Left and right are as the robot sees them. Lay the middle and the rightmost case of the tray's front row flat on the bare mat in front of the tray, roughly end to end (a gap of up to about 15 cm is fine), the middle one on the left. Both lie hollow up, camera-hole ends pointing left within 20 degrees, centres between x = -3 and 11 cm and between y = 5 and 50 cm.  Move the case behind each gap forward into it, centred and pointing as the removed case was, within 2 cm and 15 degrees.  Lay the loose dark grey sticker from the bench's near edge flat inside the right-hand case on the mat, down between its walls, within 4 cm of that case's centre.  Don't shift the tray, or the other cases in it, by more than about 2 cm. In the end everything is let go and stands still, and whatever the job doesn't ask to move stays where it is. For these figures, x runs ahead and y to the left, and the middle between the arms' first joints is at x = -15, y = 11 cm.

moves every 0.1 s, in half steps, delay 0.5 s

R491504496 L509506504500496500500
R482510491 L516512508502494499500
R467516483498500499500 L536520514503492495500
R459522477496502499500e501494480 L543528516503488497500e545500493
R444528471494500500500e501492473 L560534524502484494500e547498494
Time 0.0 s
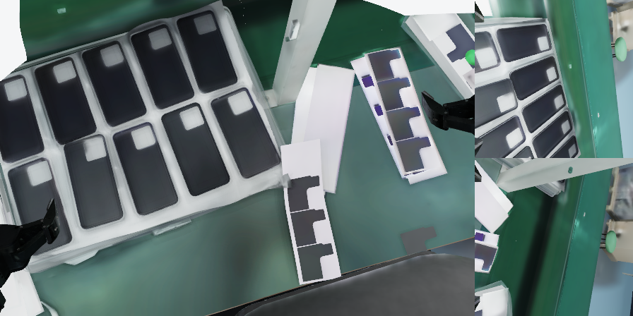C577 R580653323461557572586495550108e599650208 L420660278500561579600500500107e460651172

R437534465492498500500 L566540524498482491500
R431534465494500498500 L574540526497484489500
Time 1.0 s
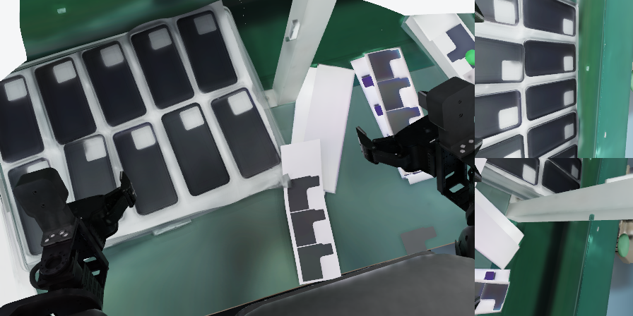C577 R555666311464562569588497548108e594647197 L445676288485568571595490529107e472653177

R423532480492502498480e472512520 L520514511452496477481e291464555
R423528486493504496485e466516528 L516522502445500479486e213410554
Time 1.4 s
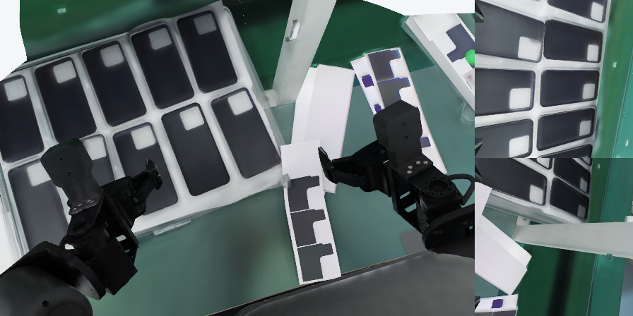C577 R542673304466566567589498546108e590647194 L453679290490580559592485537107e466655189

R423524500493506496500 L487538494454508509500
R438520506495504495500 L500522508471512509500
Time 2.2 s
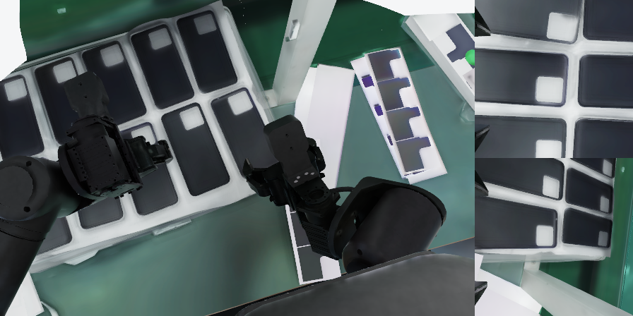C577 R515684300477575562592496540088e579653209 L459686293502599511592493540089e416631216

hold
hold
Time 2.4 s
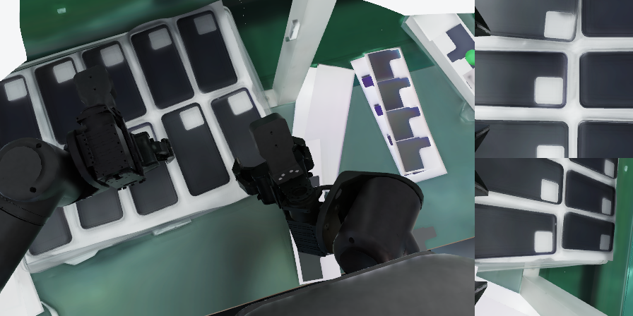C577 R512686301479576561592495539088e578654213 L458688293498600506593500537089e414627221

hold
R497506505 L500508500
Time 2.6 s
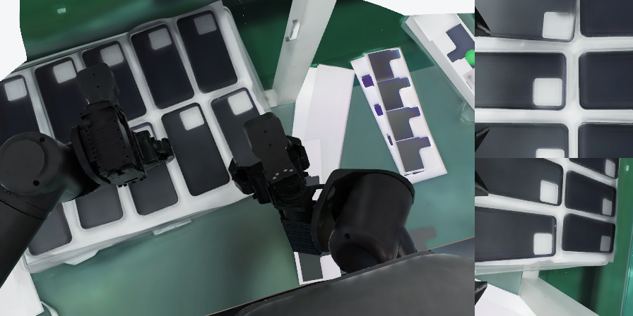C577 R511686301479576561592495539088e578654214 L458688294498600505593500536089e415627223

R493514511 L499516502
R488532522 L499532504
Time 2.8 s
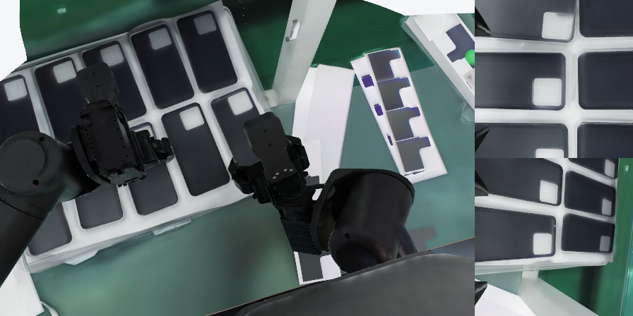C577 R511686301479576561592495539088e577654214 L458688294498600505593500536089e415627223

R486546531e521504547 L498544506e494484515
R487554532e527504553 L498550501e492482516
R494554531 L487546503
R493542519 L493534502
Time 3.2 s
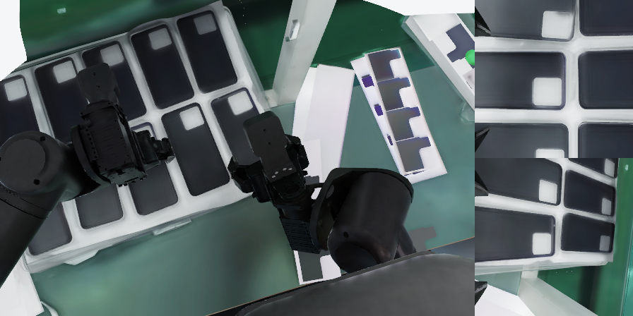C577 R510687302479576561592495538088e577654215 L458689294498600505593500536089e415627223

R497528510 L500524500
R499512504500500500478e523498529 L500512500500502500477
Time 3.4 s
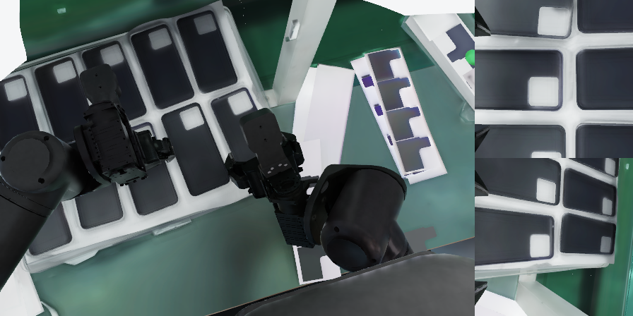C577 R509690304478576561592496538088e578655217 L458692295499600505593499536089e415627224

R499504502500500500478e529498532 L501504498500502500477e492484508
R503502505501500498484 L500500500500500500484e490484508
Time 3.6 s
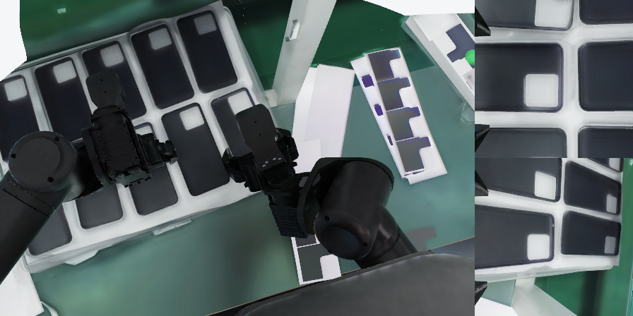C577 R508695307479576561592495538088e581655222 L458697295498600505593500536089e415626225

R502502501501500498487 L498500499500500500488
R502502499500500500488 L498500499500500500488
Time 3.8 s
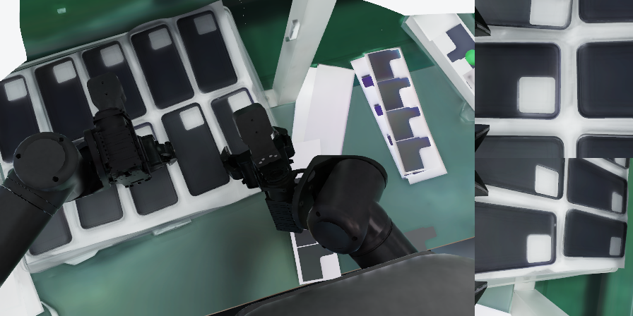C577 R507699309479576561592495538088e581655224 L457700296498600505593500536089e415626225

R502502499500500500487 L498500499500500500488
hold
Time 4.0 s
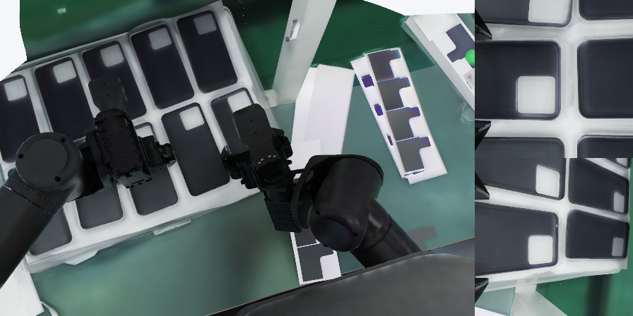C577 R507700309479576561592496538080e583655226 L458701295498600505594500535081e415626226

R501484498 L497482497500498500490
R501468496500496500490 L498464493500496500490
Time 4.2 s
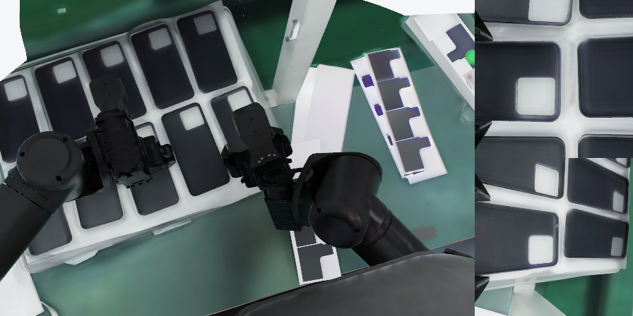C577 R507700309479576561592495538079e584655228 L458701295498600505594500535079e414624227

R494460467499474502490e544494522 L495460465502474501490
R494460438499456502490e579486531 L488464435502452501490
R496476422502444501490 L490484406499444498490e459484413
R491490415501440502490 L493496403501440498490e464480416
